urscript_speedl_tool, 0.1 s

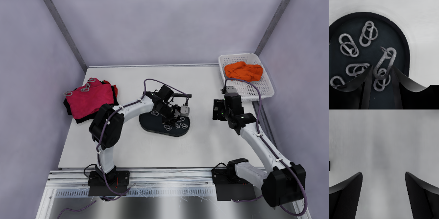R 271 811 466, 0 69 73, 100 -1 1, 60. L 37 876 445, 65 75 -13, -14 -4 -99, 26. Camera 955, -2 86 52, 100 2 0

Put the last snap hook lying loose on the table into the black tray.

speedl(in_tool([0.000, 0.000, 0.000, 0.00, 0.00, 0.00]), a=5) # right
rq_move(72) # right
speedl(in_tool([-0.007, 0.002, 0.006, 0.00, 0.00, 0.00]), a=5) # left
rq_move(255) # left
